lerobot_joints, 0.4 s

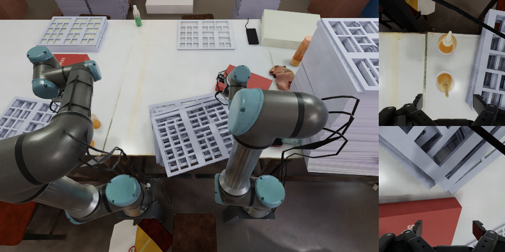R joints 85 -77 124 -170 -86 24, 606 -185 125, 56 2 -83, 39 88 28, 87. L joints 110 -89 108 -108 -90 20, 404 565 199, 0 0 -100, 0 100 0, 87. Camera -171 19 984, 51 1 -86, 1 -100 -1
{"right_j1.pos": 84.8, "right_j2.pos": -77.4, "right_j3.pos": 123.8, "right_j4.pos": -170.0, "right_j5.pos": -86.1, "right_j6.pos": 24.2, "right_grip.pos": 99, "left_j1.pos": 109.7, "left_j2.pos": -89.4, "left_j3.pos": 107.5, "left_j4.pos": -107.9, "left_j5.pos": -90.0, "left_j6.pos": 19.8, "left_grip.pos": 99}

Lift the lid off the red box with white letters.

{"right_j1.pos": 82.3, "right_j2.pos": -78.9, "right_j3.pos": 125.4, "right_j4.pos": -169.3, "right_j5.pos": -86.8, "right_j6.pos": 26.0, "right_grip.pos": 100, "left_j1.pos": 109.7, "left_j2.pos": -89.4, "left_j3.pos": 107.5, "left_j4.pos": -107.9, "left_j5.pos": -90.0, "left_j6.pos": 19.8, "left_grip.pos": 100}
